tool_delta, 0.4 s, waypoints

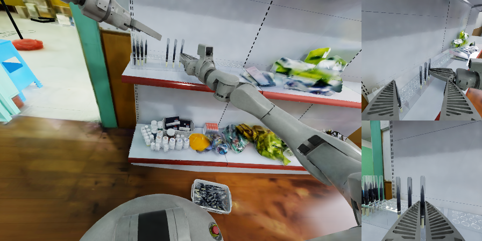R 40 230 756, -45 3 89, 89 0 45, 8. L -112 136 672, 62 41 66, 73 0 -68, 119. Base. Head -14 42. Camera 1047, 9 65 75, 99 -14 0

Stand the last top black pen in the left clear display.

R496499498500500500518 L500500500500500500501 B500500500 E500499
